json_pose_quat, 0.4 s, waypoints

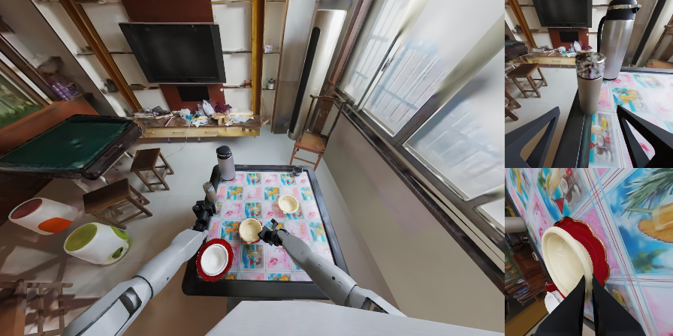R 427 13 58, 30 52 -80, -41 -69 -60, 10. L 601 364 152, 96 8 -26, 8 -100 1, 90. Base. Camera 156 60 1010, 66 0 -75, 0 -100 0
{"right": {"position": [0.427, 0.013, 0.058], "rotation": [0.304, -0.915, 0.251, -0.082], "gripper": 0.010}, "left": {"position": [0.601, 0.364, 0.152], "rotation": [0.022, -0.793, -0.035, -0.608], "gripper": 0.090}, "base": [0.000, 0.000, 0.000]}

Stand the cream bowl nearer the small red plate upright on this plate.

{"right": {"position": [0.429, 0.014, 0.050], "rotation": [0.306, -0.915, 0.251, -0.083], "gripper": 0.030}, "left": {"rotation": [0.023, -0.793, -0.036, -0.608]}}
